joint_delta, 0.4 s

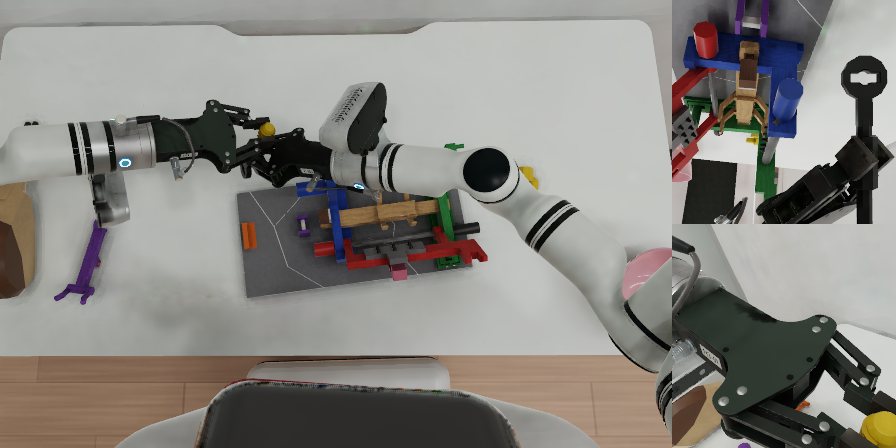R joints 42 112 -124 -57 111 32 -60, 398 122 182, 26 86 -43, 85 -42 -33, 14. L joints -32 -80 125 55 36 60 -259, 405 107 238, 24 -87 -43, 96 28 -2, 20. Camera 145 3 861, 22 1 -98, -2 -100 -2

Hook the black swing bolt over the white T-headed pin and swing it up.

R500500500500500500500486 L500500500500500500500515
